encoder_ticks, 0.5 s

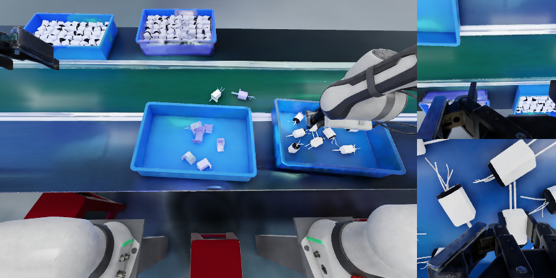R joints -15 12 6 -151 -5 164 1, 418 -398 21, 0 0 -100, 8 100 0, 28. L joints 5 -62 6 -160 2 125 8, 344 399 387, 44 2 -90, -1 100 2, 88. Camera 35 52 655, 46 -2 -89, -1 -100 2
1872,2184,2120,324,1989,3913,2057,28,2107,1343,2112,225,2075,3469,2136,88

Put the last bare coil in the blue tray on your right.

1872,2184,2120,324,1989,3913,2057,42,2107,1343,2112,225,2075,3469,2136,88
